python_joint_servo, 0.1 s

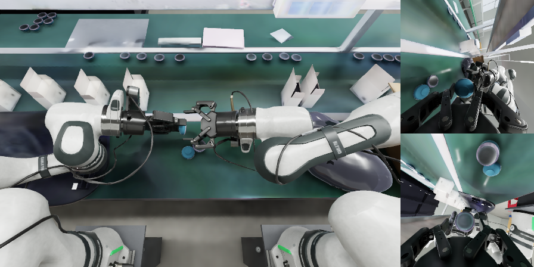R joints -60 70 64 -161 -38 200 94, 359 51 188, 16 93 -33, -93 3 -36, 85. L joints 96 85 -65 -162 37 162 -1, 360 60 187, 8 -96 -27, -15 -28 95, 53. Camera 62 3 704, 46 -1 -89, -1 -100 0
right.servo_j([-1.051, 1.220, 1.109, -2.809, -0.658, 3.494, 1.640])
right.gripper.move(0.085)
left.servo_j([1.676, 1.486, -1.133, -2.831, 0.639, 2.829, -0.010])
left.gripper.move(0.053)

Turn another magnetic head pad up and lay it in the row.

right.servo_j([-1.051, 1.219, 1.109, -2.808, -0.658, 3.494, 1.640])
right.gripper.move(0.084)
left.servo_j([1.678, 1.490, -1.134, -2.834, 0.637, 2.829, -0.009])
left.gripper.move(0.013)
